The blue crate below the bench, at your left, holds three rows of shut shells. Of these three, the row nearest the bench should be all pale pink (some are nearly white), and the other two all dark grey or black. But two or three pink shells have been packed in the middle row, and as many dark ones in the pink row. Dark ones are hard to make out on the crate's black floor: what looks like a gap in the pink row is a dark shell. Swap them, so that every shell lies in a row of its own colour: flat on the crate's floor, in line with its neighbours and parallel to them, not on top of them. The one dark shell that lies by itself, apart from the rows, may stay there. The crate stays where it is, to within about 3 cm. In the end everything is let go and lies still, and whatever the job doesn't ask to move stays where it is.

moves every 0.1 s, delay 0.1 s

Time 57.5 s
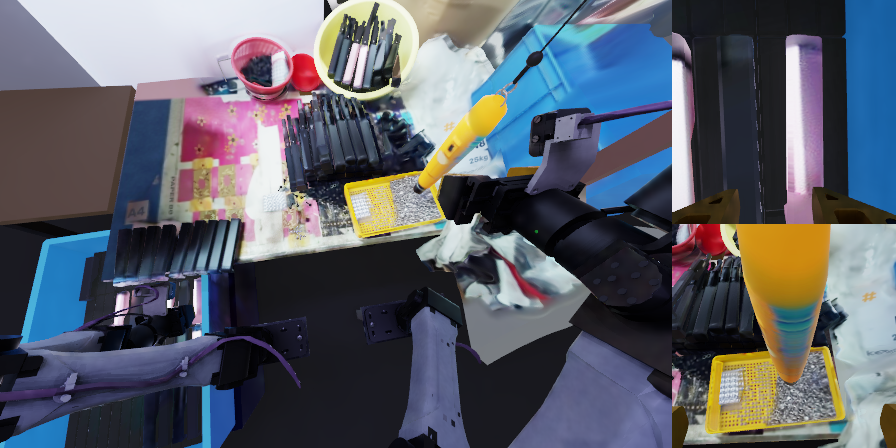C569 R555566295490555583599499512093 L404679249501593538598492518031

L495505500
L495505500
L490502500
L486501499500500504500
L485500499500500505500
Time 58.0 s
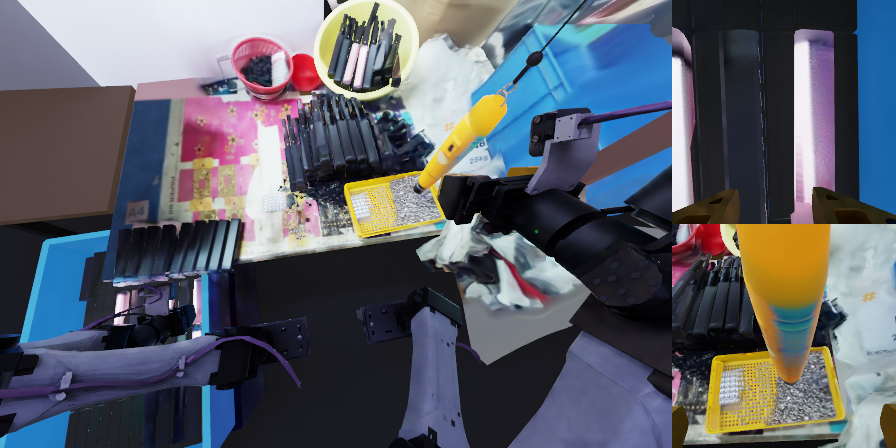C569 R555566295490555583599499512093 L403682249500593538598493518031

L489500498500500505500
L492499499500500504500
L493497499499500503500
L494497500
L495496500
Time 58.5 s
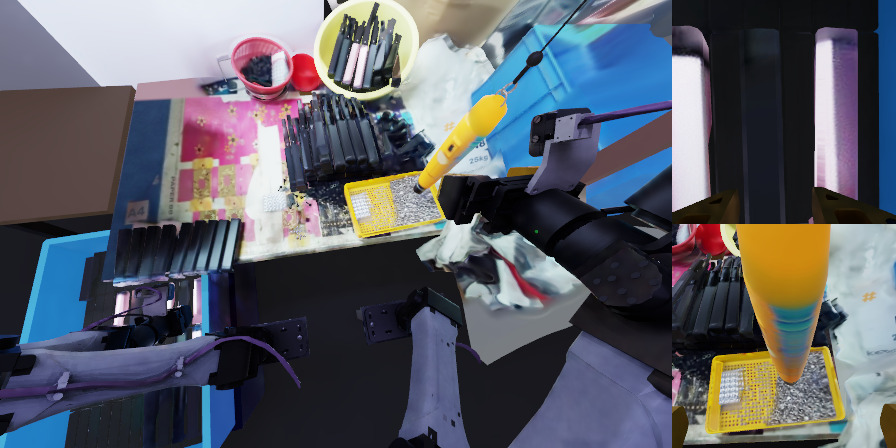C569 R555566295490555583599499512093 L401683249498593538598495518031

L495496500
L495496500
L495496500
L495496500
L495496500
L495496500
L496496500
L496497499
L496497499
L495497499500500503505
L493497499500500503505
L494499499500500504500
L495502500500500503500
L496505500
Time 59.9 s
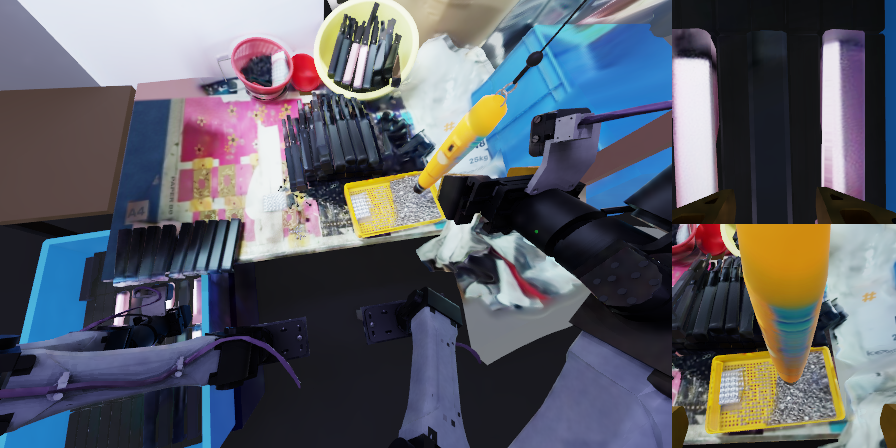C569 R555566295490555583599499512093 L399683249496593538598497518035

L499507500
L501509500499500501500
L500509500
L500509500
L502510499
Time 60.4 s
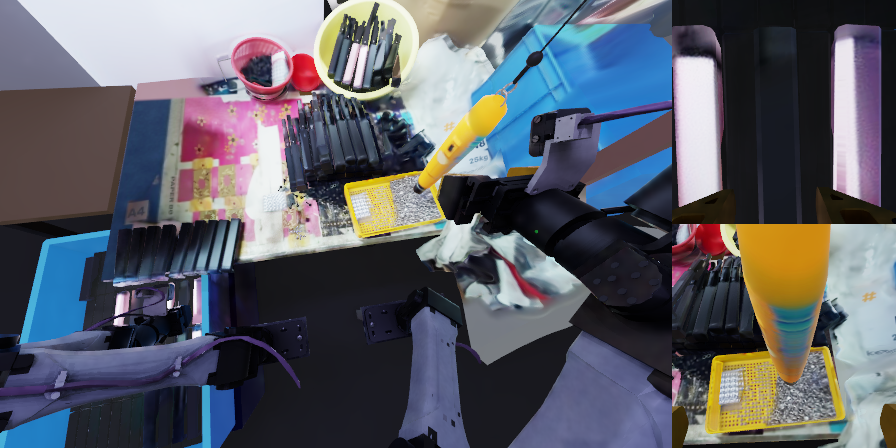C569 R555566295490555583599499512093 L399685249494592538598499518035

L502508499
L501505498
L501503499
L501502499
L502502499
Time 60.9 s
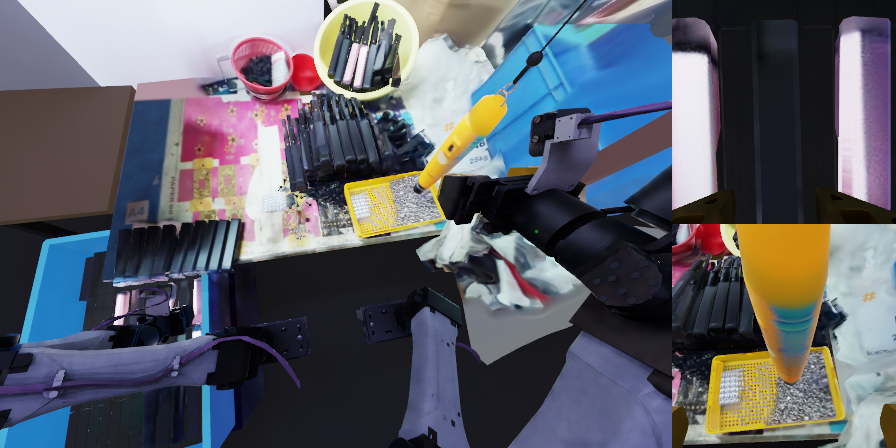C569 R555566295490555583599499512093 L399687249493592538598500518035

L502502498
L502502499
L503502499
L503502499
L502502498
L503502499
L503502499
L503502499
L503502499499500499477
L503502499499500499477
L503502499499500499487
L503502499499500499491
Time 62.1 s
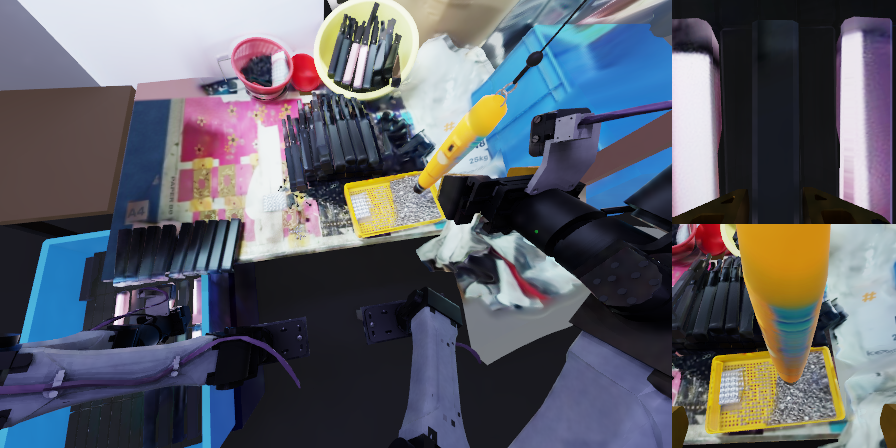C569 R555566295490555583599499512093 L398687249493592538598500518022

L503502499500500499491
L503502499500500499491
L500485499
L499468500
L500458500499500498490
L500452500
L505454487499500497490
L512458474499500494490
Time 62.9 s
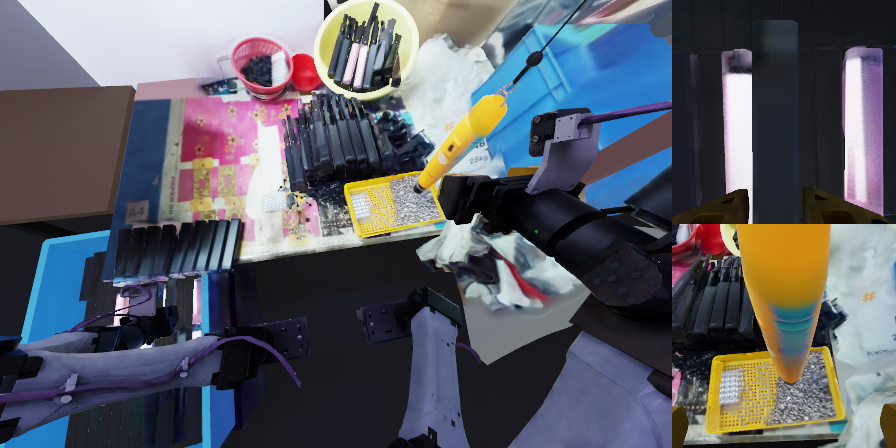C569 R555566295490555583599499512093 L395676249490592538598503518022

L515473462499500492490
L514486456500501491490
L515496462501503491490
L515499463502505492490
L515501464502505493490
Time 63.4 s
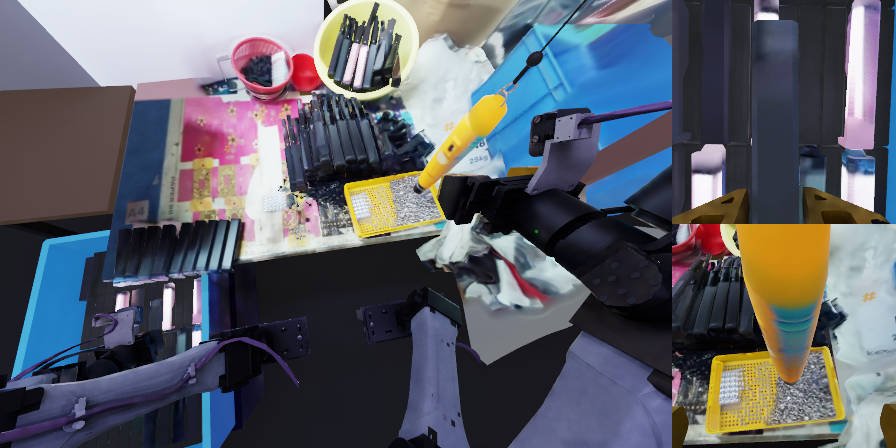C569 R555566295490555583599499512093 L394669233492593537597500523022

L514500466503505494490
L511501469503505495490
L511503476503505495490
L512504482503505495490
L514503487503505495490
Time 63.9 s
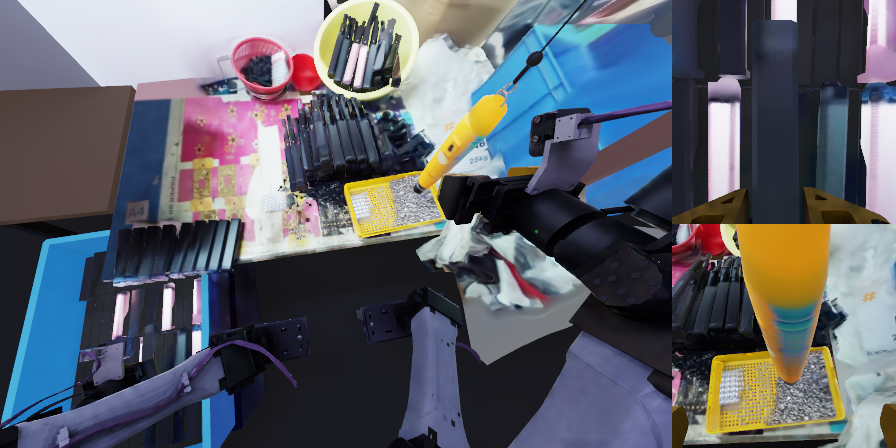C569 R555566295490555583599499512093 L393670218492592537597499522022

L511504493502504496490
L508506497502503497490
L507507501501503497490
L505506500
L503506500
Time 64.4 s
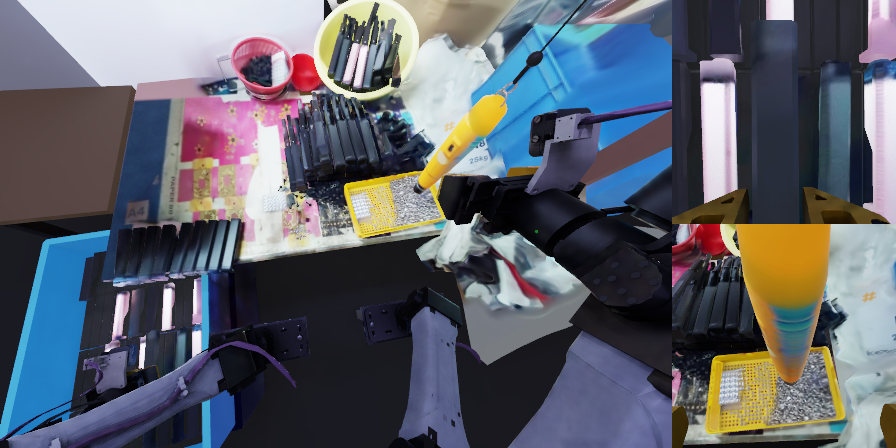C569 R555566295490555583599499512093 L394673215494592539598498520022

L502507499500501500490
L503509499
L503507500
L504505500
L505502500
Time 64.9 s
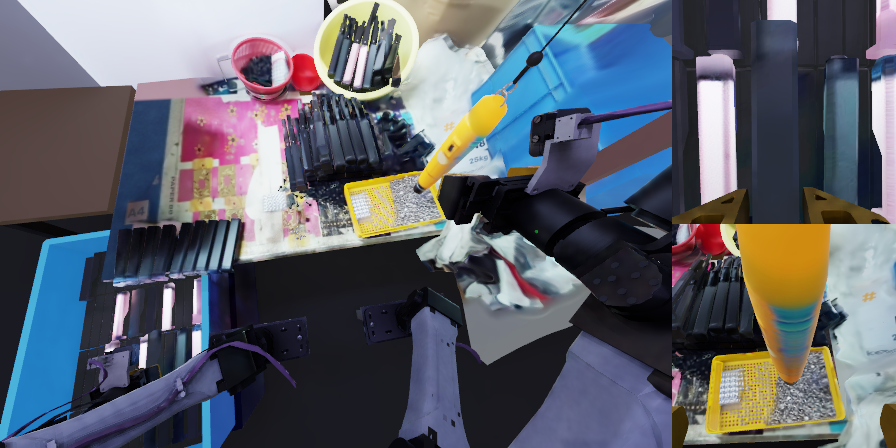C569 R555566295490555583599499512093 L393675215494592538598499519022

L506502501
L506502501
L506502501
L507501501
L507501501
L507502501
L507501501
L507501501
L507502501
L507502501
L507502501
L507502502
L508502502
L508507502
L507512502
L508517502
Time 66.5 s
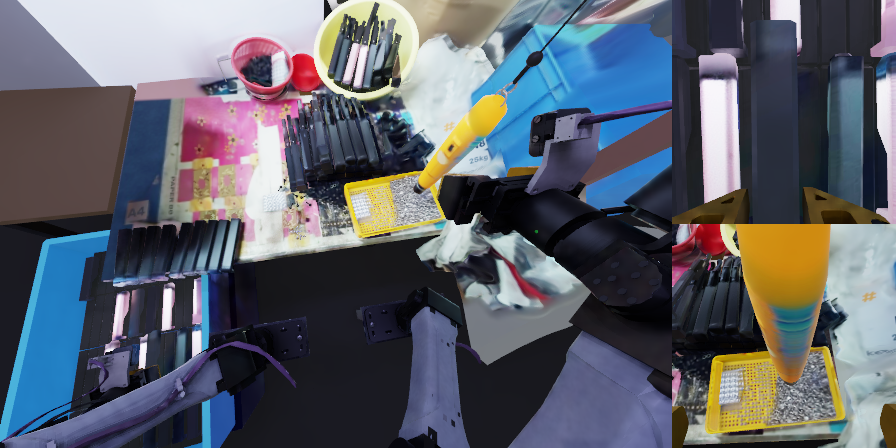C569 R555566295490555583599499512093 L393676215493592538598500519022

L507518501
L504512500
L503510500
L502509499
L502510499
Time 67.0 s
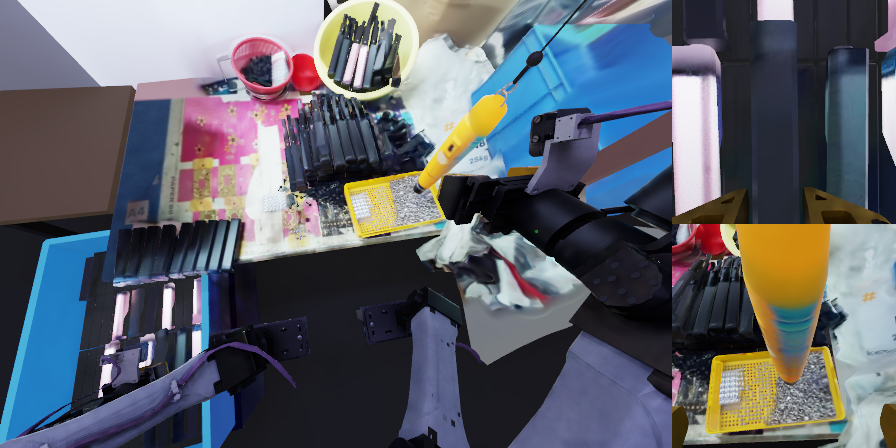C569 R555566295490555583599499512093 L394681215494592539598498519022

L503511500
L503510500
L502509500
L502508499
L502505500
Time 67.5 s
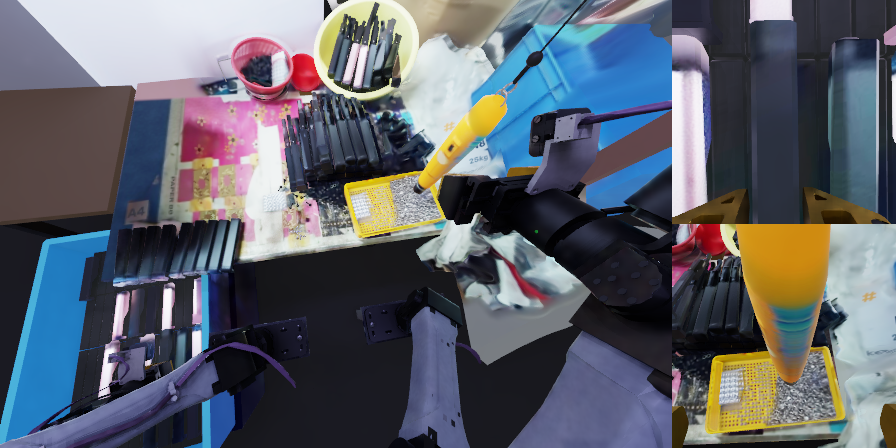C569 R555566295490555583599499512093 L395685216494592539598498519022

L502503500
L502503500
L502503500
L502503500
L502503500
L502502500
L502502500
L502502500
L502502500
L502502500
L502502500
L502502500
L501501499499500500514
L500499499499500501509
L501499499499500500506
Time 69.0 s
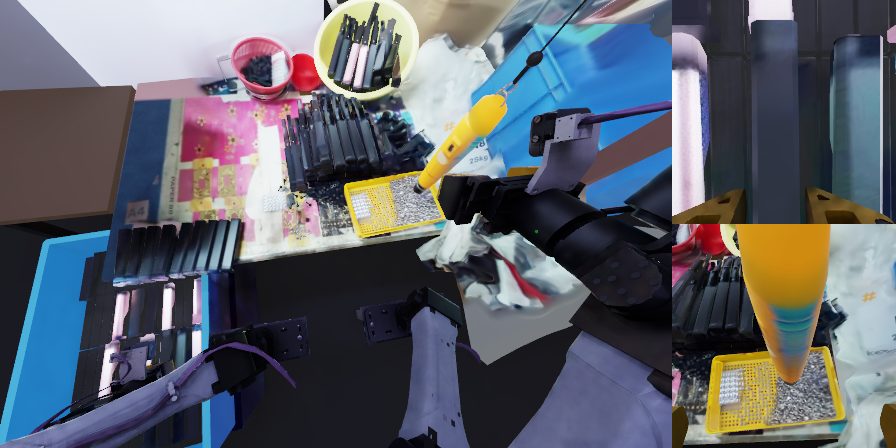C569 R555566295490555583599499512093 L395686216494592539598498519028

L501496499
L499477498500500500500
L496458497499500501500
L510454502501500497500
L525453507503499493500
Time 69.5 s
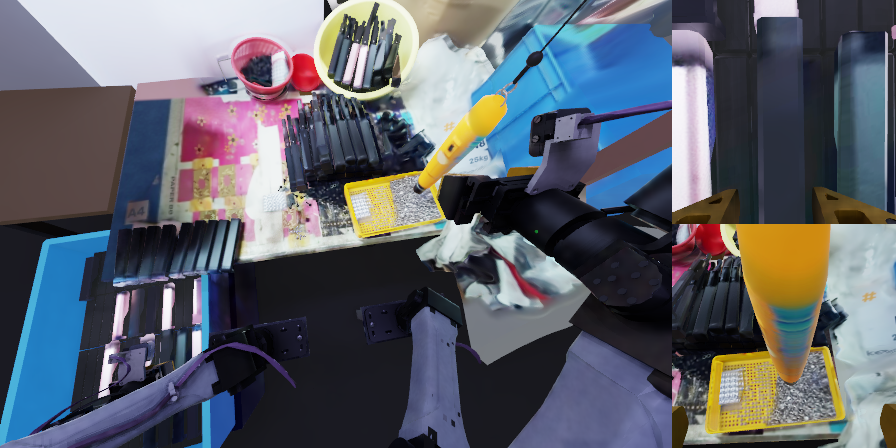C569 R555566295490555583599499512093 L394683215492592538598501519031

L543463514506499488500
L542475515506499487500
L544481514507499488500
L544482512506499490500
L543483510506499491500
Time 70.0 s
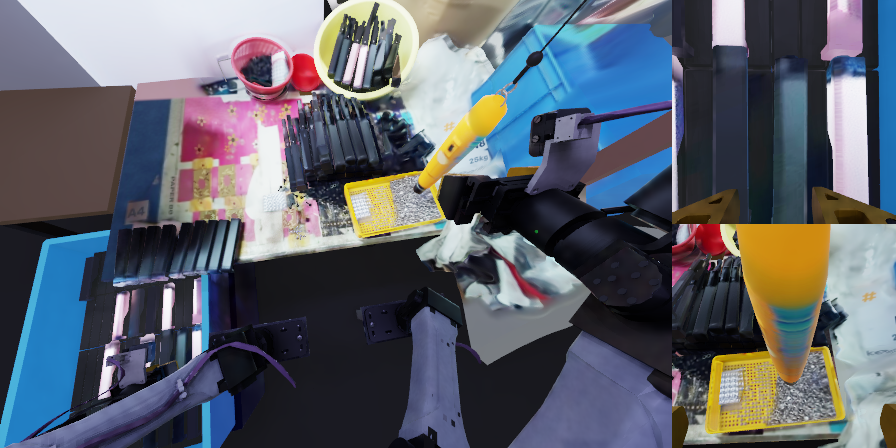C569 R555566295490555583599499512093 L404676217499591542598492520031

L539489511506500491500
L532495510506500493500
L531499510505500493500
L529501510505500493500
L517504507504501495500
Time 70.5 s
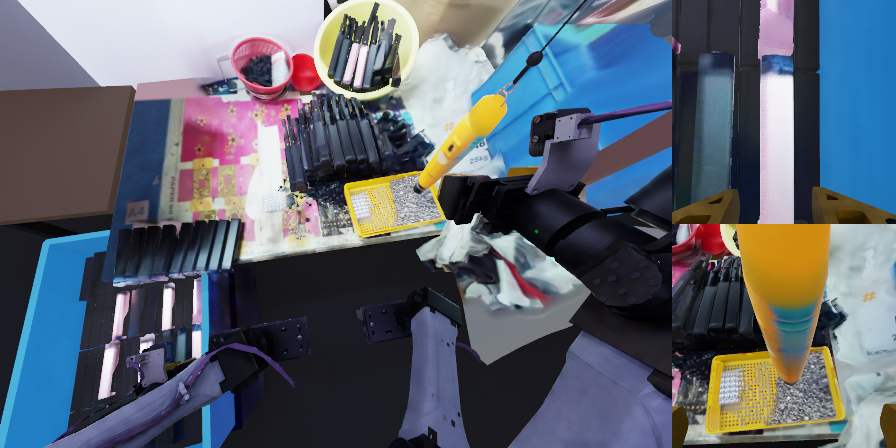C569 R555566295490555583599499512093 L416677219504588547596484521031

L507505503502501498500
L500504500
L497500498
L495499497499500501500
L494499496
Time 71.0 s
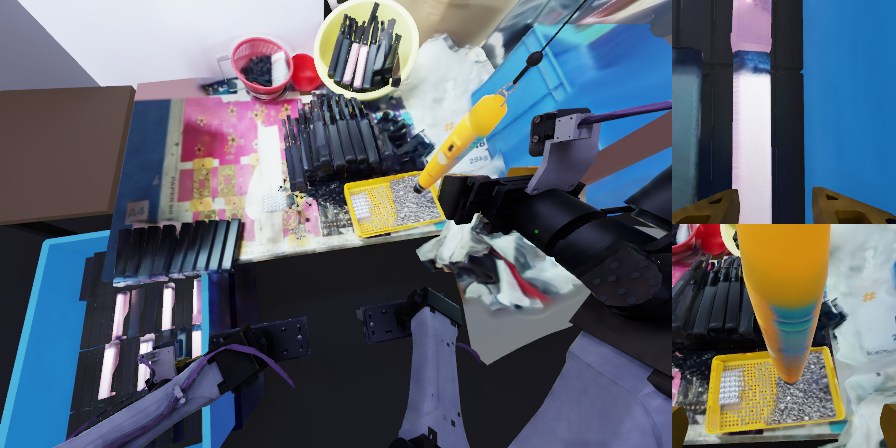C569 R555566295490555583599499512093 L418680220507587549596481520031

L494500496499500501500
L494501496499500501500
L495500496
L496498497
L498496498
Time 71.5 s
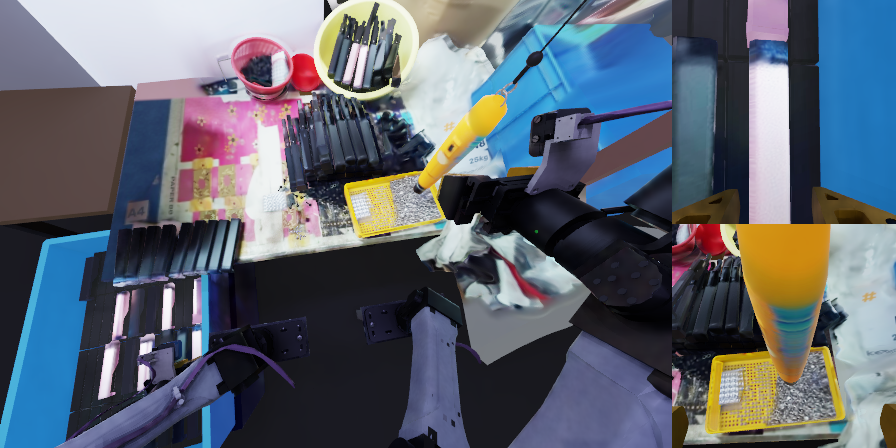C569 R555566295490555583599499512093 L416682218505588548597484520031

L499495499
L500495500
L500495500
L500495500
L500495500
L500495500
L500495500
L501495501
L501495501
L501495501
L501495501
L501498501500500500500
L500501500
L500503500499500500500
L500505500
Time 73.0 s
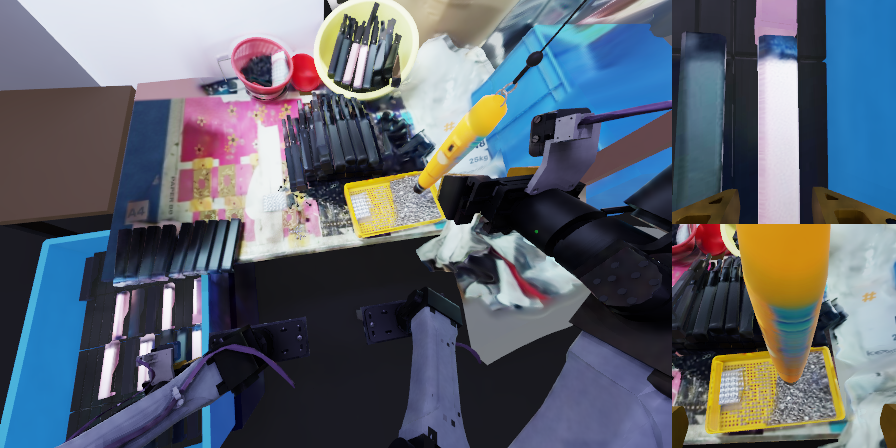C569 R555566295490555583599499512093 L415682218504588547597485521031

L500507500
L500507500499500501500
L501507501
L500507500
L502505501
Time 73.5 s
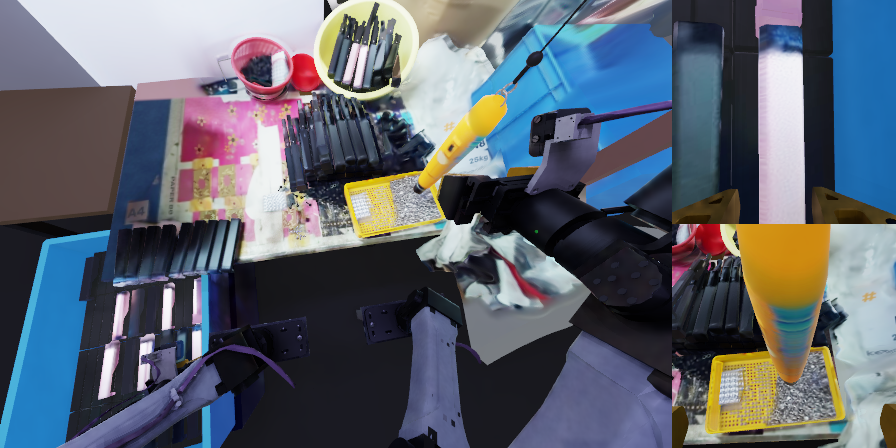C569 R555566295490555583599499512093 L415685218503588546597486521031

L502504501
L501504501
L501504501
L501504501
L501504501
L501504501
L501504501
L501503501
L501504501
L501504501
L501503501
L501503501
L502506501
L503508502
L503508502
L502508502
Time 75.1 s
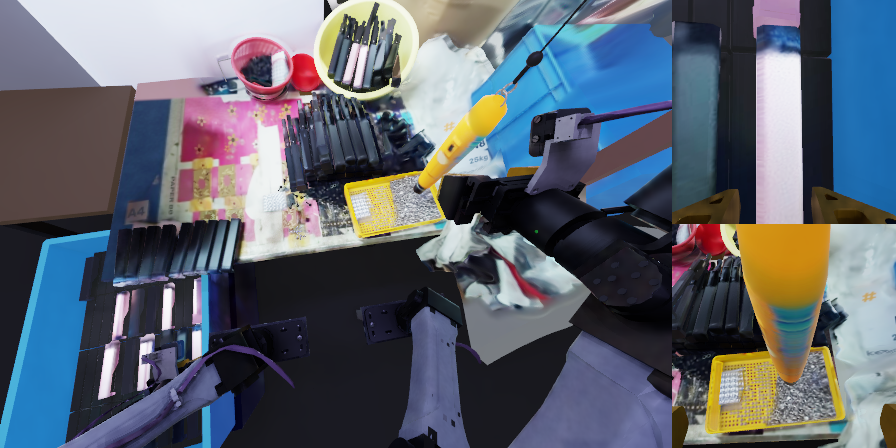C569 R555566295490555583599499512093 L416685218503588547597486521031

L501505500
L499503499
L500503499
L499503499
L500503499
L499503499
L500503499
L500503499
L499503499
L499503499
L499503499
L499503499
L499503499
L500503499
L500503499
L500503499498500500481
L500503499498500500481
L501502500499500500490
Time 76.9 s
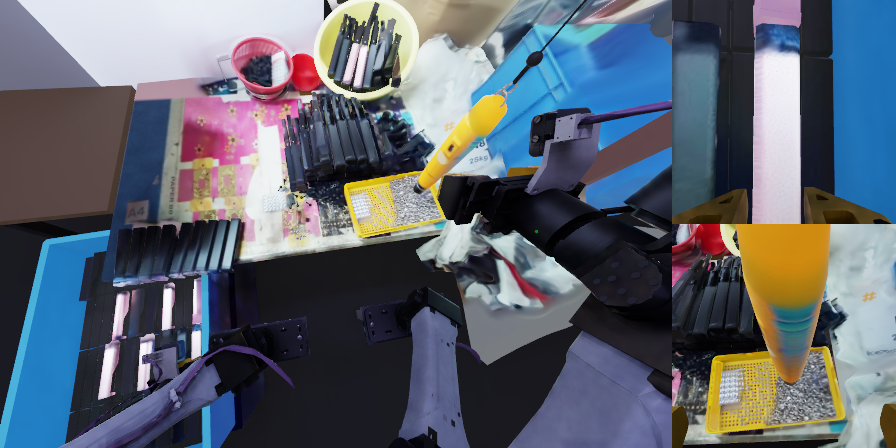C569 R555566295490555583599499512093 L416686218503588547597486521023

L501501499499500500490
L501501500499500499490
hold
L499484499
L497468497
L498457498
L500450500500500497490
L510456518501501493490
L521463535502501488490
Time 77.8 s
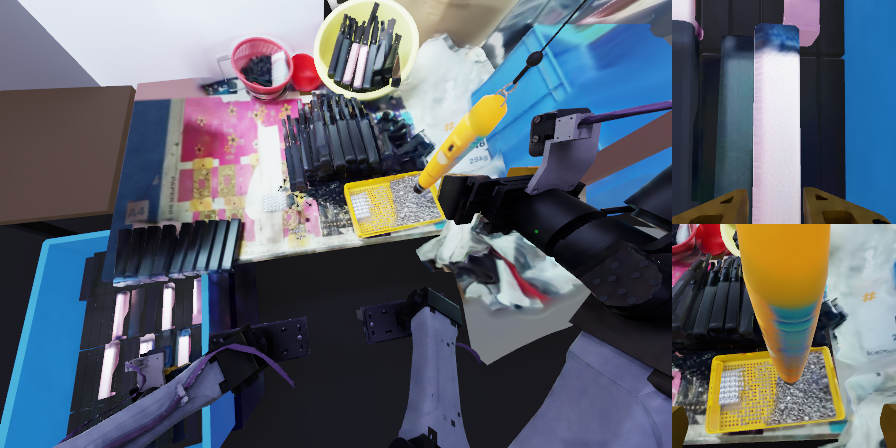C569 R555566295490555583599499512093 L411677215498590544597492521023

L524470541502501487490
L510477541499500490490
L494484536496498495490
L489488529495497498490
L486490530495496500490
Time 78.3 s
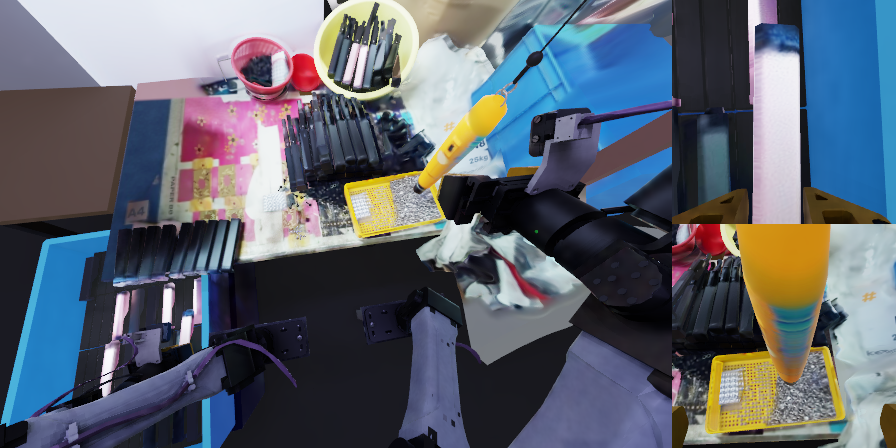C569 R555566295490555583599499512093 L413670230508590543598484515023

L481491531495495502490
L482491526495495503490
L472494521496492503490
L462498513496487504490
L464498507497488504490
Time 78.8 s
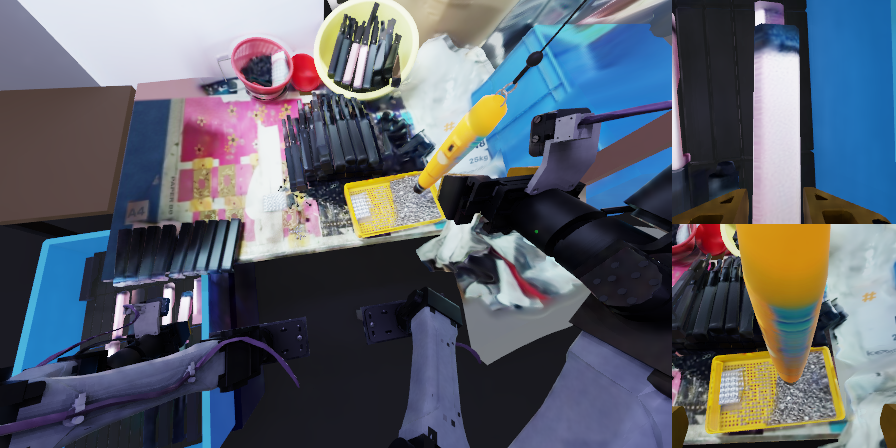C569 R555566295490555583599499512093 L408670241508592539597484517023

L466502513498491504490
L476504517498493502490
L482503516499495501490
L486503513499498502490
L489504510499500503490
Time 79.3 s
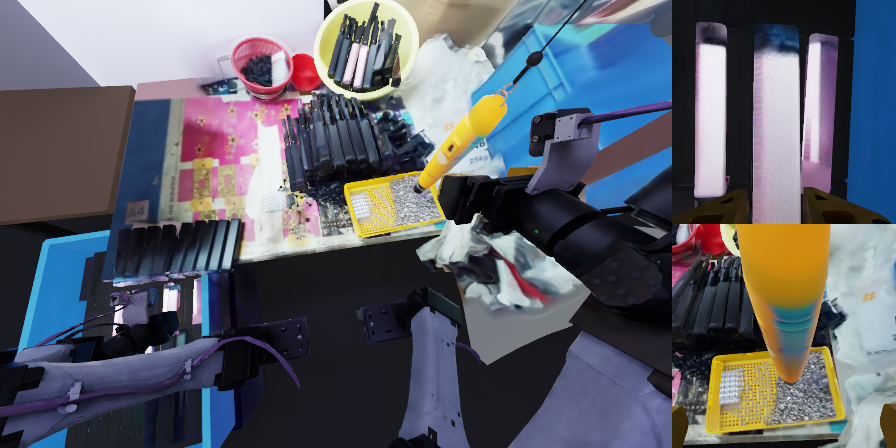C569 R555566295490555583599499512093 L400673245504592538596486524023

L492505512499503503490
L494505514499504503490
L494503511499504503490
L493500510499503503490
L494498509499503503490
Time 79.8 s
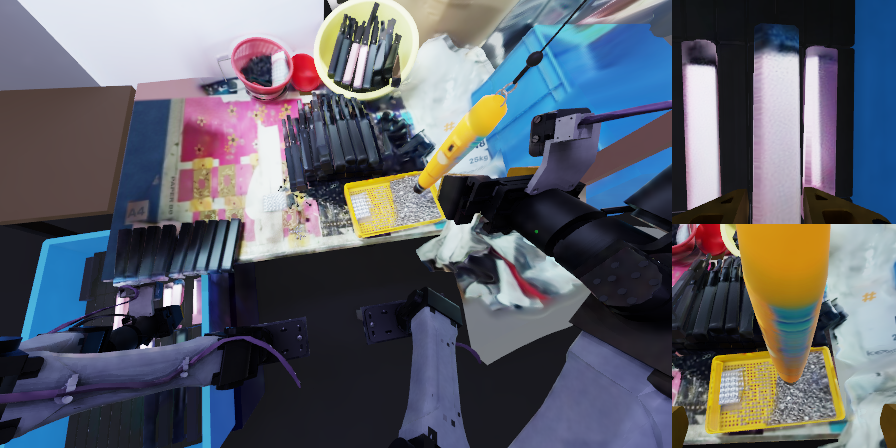C569 R555566295490555583599499512093 L400676249505593538597487520023

L494497510499503502490
L494497507
L493497503
L493497499499498502490
L492497497499498502490
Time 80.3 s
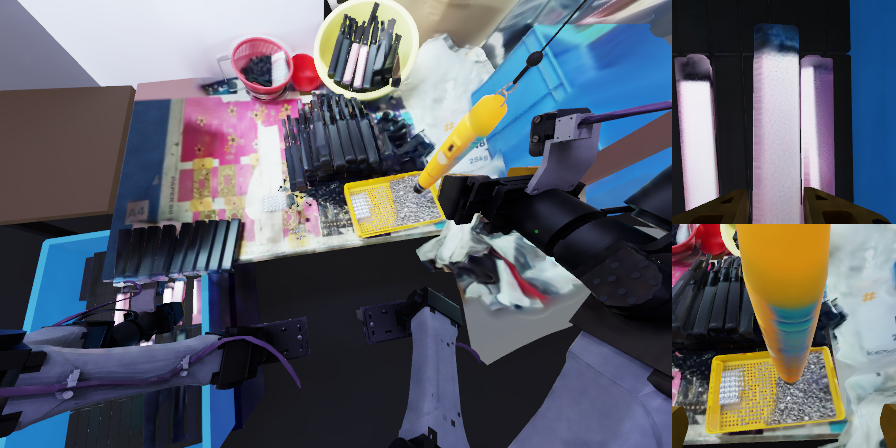C569 R555566295490555583599499512093 L400676251505593537598488517023

L493497497
L493497499
L493497499
L493497499
L493497499
L493497499
L493497499
L494497499
L495498500
L497498500
L497498500
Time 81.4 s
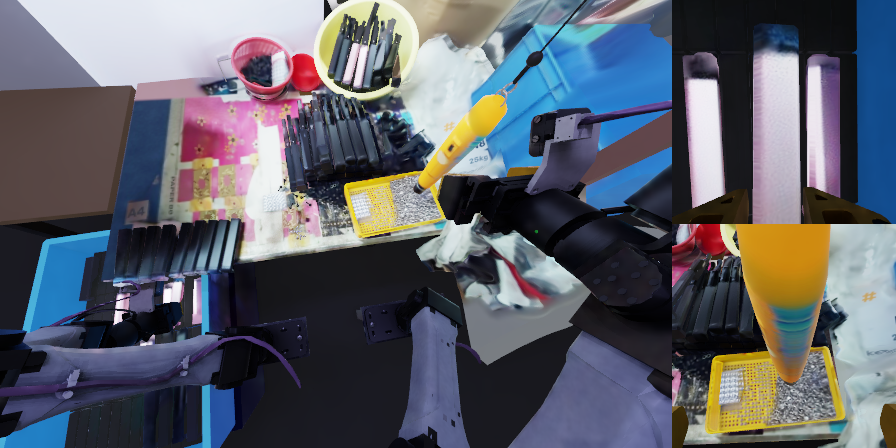C569 R555566295490555583599499512093 L399676251505593537598488518022

L497498500
L497498500
L497498500
L498498500
L498498500
L498498500
L498498500
L498498500
L497504500
L496510500501499502490
L496515500501500503490
L499520500
L502521501
L502519501
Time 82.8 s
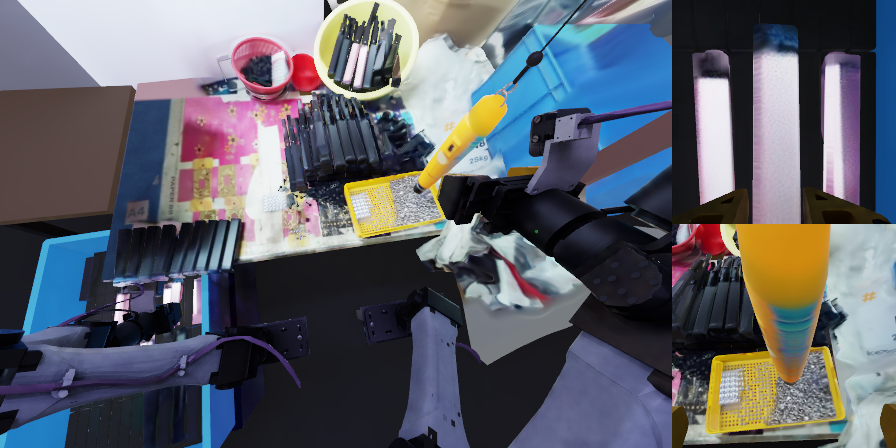C569 R555566295490555583599499512093 L397679251501593537598491518022

L502516501
L501510501
L501509501
L502510501
L505513501
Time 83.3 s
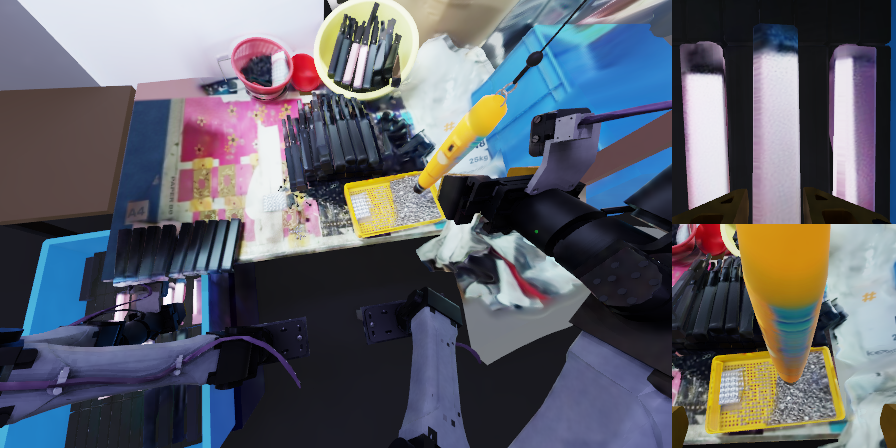C569 R555566295490555583599499512093 L397683251500593537598492518022

L507514501
L506510501
L506507501
L506507500
L506506500
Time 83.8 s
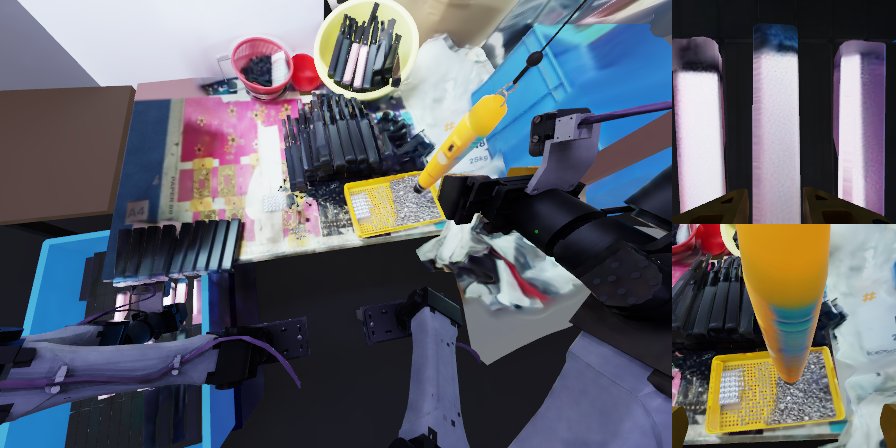C569 R555566295490555583599499512093 L397685251500593537598492518022

L506506500
L506506500
L506506500
L506506500
L506506500
L506506500
L506506500
L506505500
L506504499
L506504499
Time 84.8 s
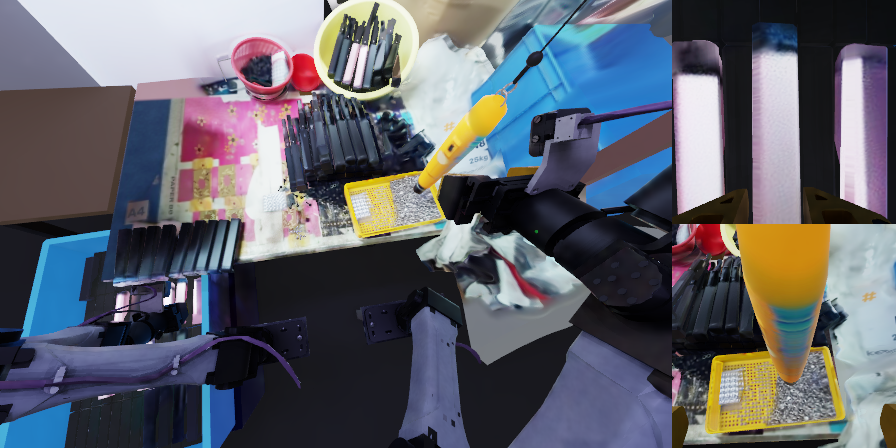C569 R555566295490555583599499512093 L397686251500592539598492519022

L506504499
L506504499
L506504498
L506504498
L506504498
L506503499
L506503499
L505503498498500498514
L505503497498500498509
L505502498498500499506
L503500500
L503499500
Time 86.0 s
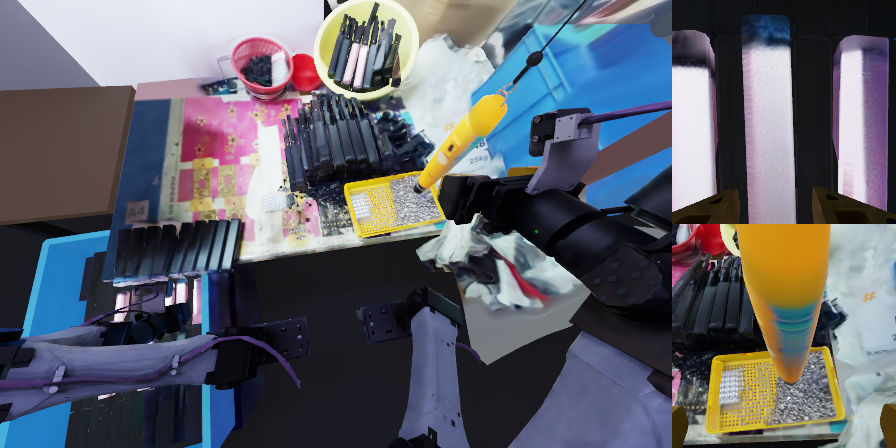C569 R555566295490555583599499512093 L398687251501593538598491519032

L502499499
L498480500
L494461500499500501500
L486450497499500502500
L478444495500500503500
L475466491501500499500
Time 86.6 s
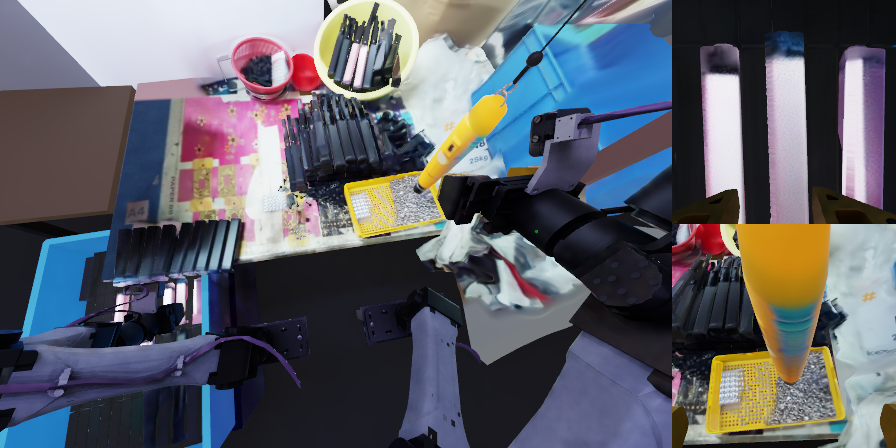C569 R555566295490555583599499512093 L394680250497593537598495519032

L474487488501501495500
L484497490501501494500
L493504493501502493500
L500504496501502493500
L494502496501502496500
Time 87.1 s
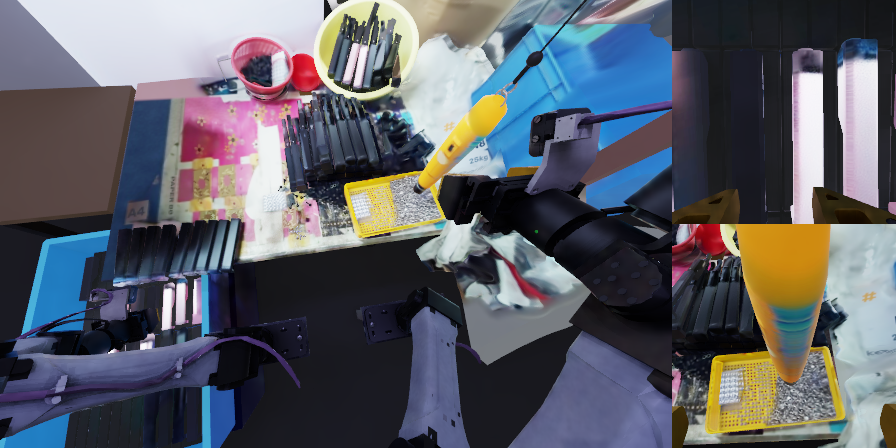C569 R555566295490555583599499512093 L382677247496593536598497520032

L492499496
L495500498501501499500
L498502499
L499503500501501499500
L496502500501501501500
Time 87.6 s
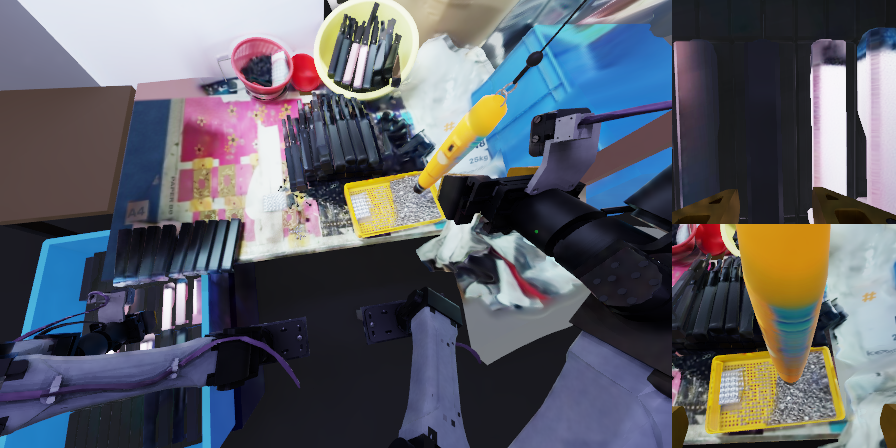C569 R555566295490555583599499512093 L380680246497593536598496519032

L494501500
L493501500501501503500
L493503500
L493500500
L493498500
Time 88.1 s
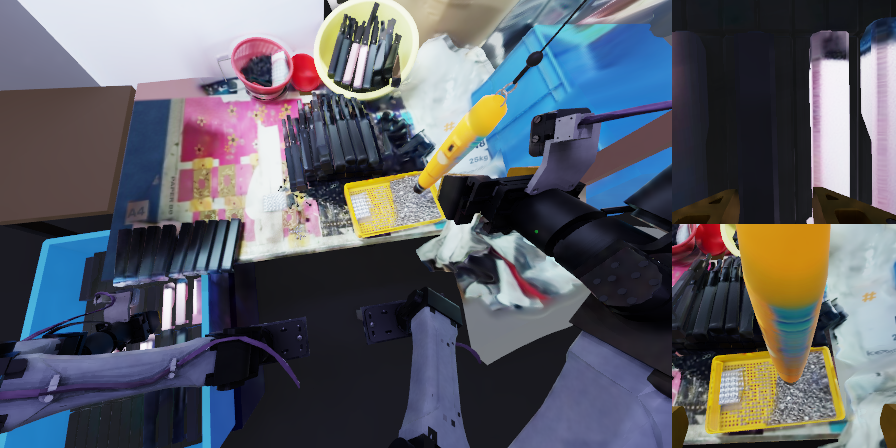C569 R555566295490555583599499512093 L380683246497593536598496519032

L493495500
L493494500
L493494500
L494494500
L494494500
L494494500
L494494500
L494494500
L494495500
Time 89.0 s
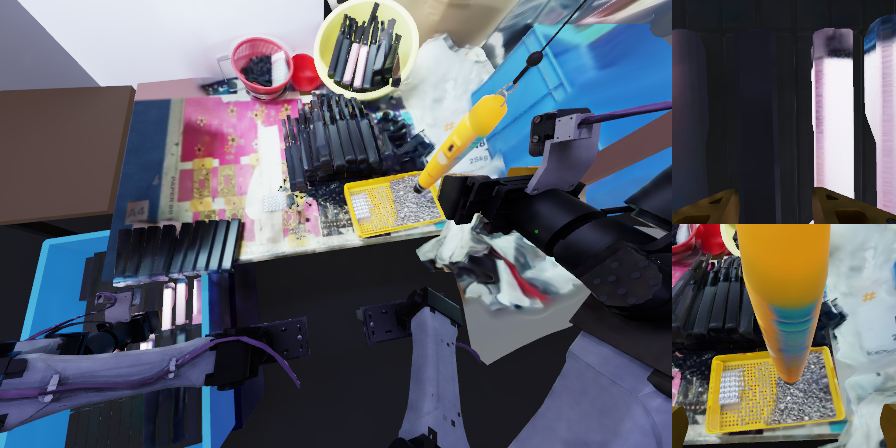C569 R555566295490555583599499512093 L380683245497593536598496519032

L496495501
L498496501
L499496502
L499496502
L499496502
L499496502
L499496502
L500497502
L500497502
L501497502
L500497502
L501497502
L499500501501500501505
L497502501501500502505
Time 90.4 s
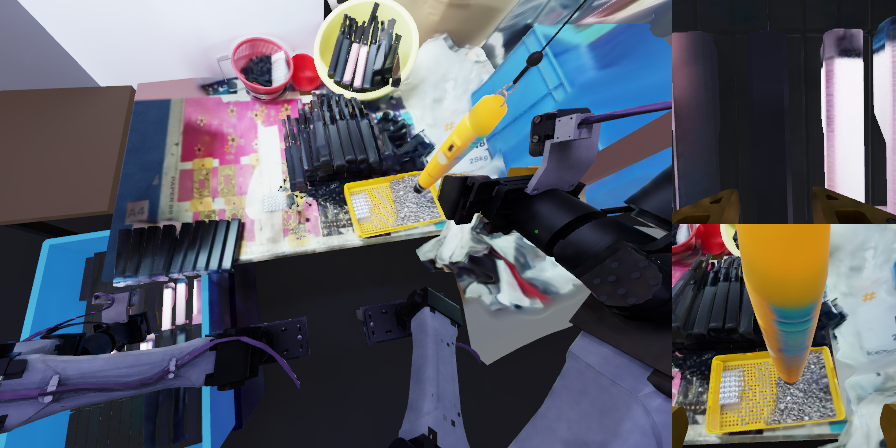C569 R555566295490555583599499512093 L378683245495593536598498518032

L497505502
L497508501
L499511501
L500513502
L501513502
